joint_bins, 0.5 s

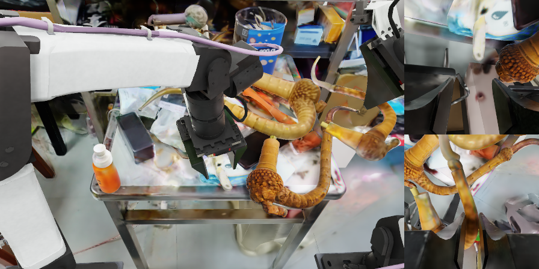R joints -3 71 81 -78 -16 -34, 229 -273 230, 38 26 -89, 56 -83 -1, 17. L joints -54 98 77 -58 -2 -69, 180 0 101, 14 -13 -98, 26 -95 16, 52. Camera -148 60 556, 67 -5 -74, -5 -100 3

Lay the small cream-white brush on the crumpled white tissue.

128 128 128 128 128 128 1 128 136 127 136 128 128 153
